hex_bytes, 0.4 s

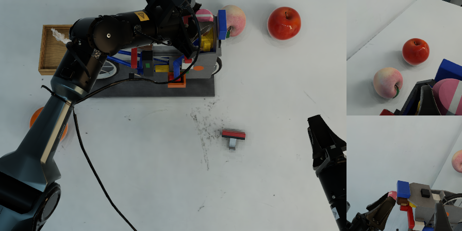R 245 691 230, -22 14 97, 29 95 -7, 31. L 50 668 432, 74 49 45, 53 -1 -85, 37. Camera 934, 0 94 34, 100 0 0

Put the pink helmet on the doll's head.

800800800800800800B1077A7FB84F7FF7F57F3BD9
